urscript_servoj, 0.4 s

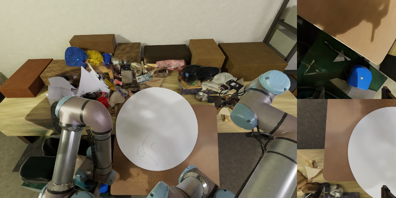R joints 44 -126 111 -94 -70 -41, 375 -368 728, 46 2 -89, 1 100 3, 88. L joints 75 -41 154 -193 -90 -132, 246 376 133, -17 5 -98, -88 -46 13, 88. Camera -117 -4 1304, 70 2 -72, 0 -100 -3
servoj([0.7707, -2.1922, 1.9431, -1.6391, -1.2220, -0.7139]) # right
rq_move(0) # right
servoj([1.3043, -0.7235, 2.6918, -3.3616, -1.5755, -2.3045]) # left
rq_move(0) # left

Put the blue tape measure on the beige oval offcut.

servoj([1.2351, -0.5091, 2.6518, -3.4055, -1.5443, -2.7588]) # left
